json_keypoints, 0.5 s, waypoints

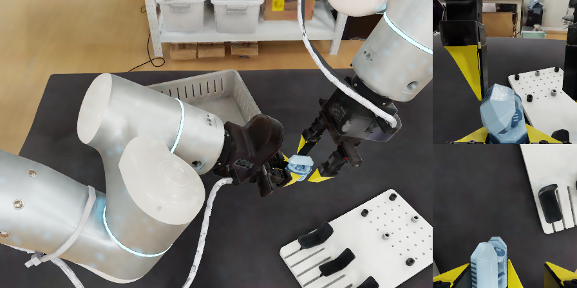R 492 -116 179, -5 36 -93, -99 -16 -1, 56. L 500 -91 141, 14 -80 -58, -99 -17 0, 23. Camera 101 47 681, 66 0 -75, -1 -100 -1
{"right": {"points": [498.0, -158.7, 291.1, 529.4, -109.6, 179.4, 454.1, -122.0, 178.9]}, "left": {"points": [483.7, 5.0, 210.6, 479.3, -94.6, 140.6, 521.2, -87.3, 140.5]}}

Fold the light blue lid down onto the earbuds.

{"right": {"points": [505.4, -198.7, 324.8, 537.2, -149.4, 213.2, 461.0, -162.1, 212.6]}, "left": {"points": [483.5, 5.0, 210.6, 490.3, -92.7, 140.5, 510.0, -89.3, 140.5]}}
